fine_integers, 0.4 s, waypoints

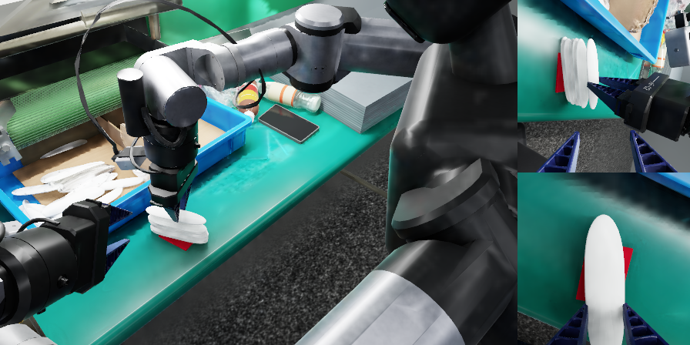R 446 83 73, 16 1 -99, 14 -99 1, 30. L 440 220 172, 16 -83 -53, 8 -53 85, 44. Camera 88 496 625, 31 -69 -65, -91 -41 0
44585,8303,7280,-31207,-2225,-2567,2963,44043,21965,17182,21258,1809,1297,4375

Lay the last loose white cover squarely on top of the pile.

44428,8348,6333,-31209,-2231,-2580,1832,44061,21972,17194,21258,1809,1297,4414
